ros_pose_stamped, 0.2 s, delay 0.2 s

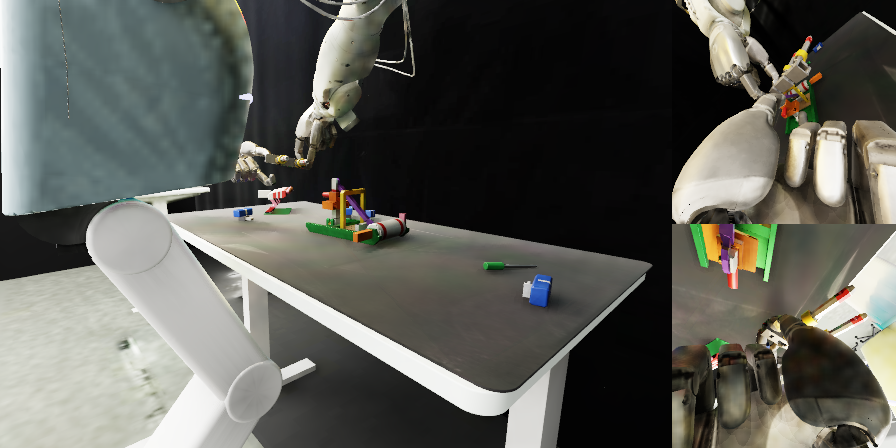R 406 85 174, -8 3 -100, -37 -93 0, 11, tips -33 -86 197, -30 -102 197, -18 -75 101, 2 -78 93, 20 -85 82. L 340 163 170, 10 -99 4, -3 -4 -100, 33, tips -48 79 196, -47 121 197, -21 77 100, 0 79 94, 18 86 83. Camera -139 -683 200, 63 75 -19, 77 -64 0
right_pose: {position: {x: 0.4059, y: 0.0847, z: 0.1741}, orientation: {x: -0.981, y: 0.188, z: 0.043, w: 0.008}}
right_gripper: {position: 0.0113}
right_thumb: {thumb_x: -0.0330, thumb_y: -0.0862, thumb_z: 0.1974}
right_index: {index_x: -0.0302, index_y: -0.1022, index_z: 0.1974}
right_middle: {middle_x: -0.0175, middle_y: -0.0754, middle_z: 0.1015}
right_ring: {ring_x: 0.0022, ring_y: -0.0776, ring_z: 0.0934}
right_little: {little_x: 0.0200, little_y: -0.0848, little_z: 0.0817}
left_pose: {position: {x: 0.3398, y: 0.1631, z: 0.1696}, orientation: {x: -0.048, y: 0.692, z: -0.720, w: 0.024}}
left_gripper: {position: 0.0332}
left_thumb: {thumb_x: -0.0475, thumb_y: 0.0792, thumb_z: 0.1963}
left_index: {index_x: -0.0467, index_y: 0.1213, index_z: 0.1972}
left_middle: {middle_x: -0.0206, middle_y: 0.0775, middle_z: 0.1000}
left_ring: {ring_x: -0.0004, ring_y: 0.0792, ring_z: 0.0939}
left_little: {little_x: 0.0179, little_y: 0.0860, little_z: 0.0827}

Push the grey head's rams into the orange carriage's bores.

right_pose: {position: {x: 0.4038, y: 0.0918, z: 0.1742}, orientation: {x: -0.985, y: 0.169, z: 0.020, w: 0.004}}
right_gripper: {position: 0.0000}
right_thumb: {thumb_x: -0.0332, thumb_y: -0.0857, thumb_z: 0.1977}
right_index: {index_x: -0.0302, index_y: -0.1021, index_z: 0.1974}
right_ring: {ring_x: 0.0023, ring_y: -0.0775, ring_z: 0.0935}
left_pose: {position: {x: 0.3413, y: 0.1623, z: 0.1723}, orientation: {x: -0.045, y: 0.691, z: -0.721, w: 0.025}}
left_gripper: {position: 0.0358}
left_thumb: {thumb_x: -0.0474, thumb_y: 0.0793, thumb_z: 0.1962}
left_index: {index_x: -0.0466, index_y: 0.1210, index_z: 0.1971}
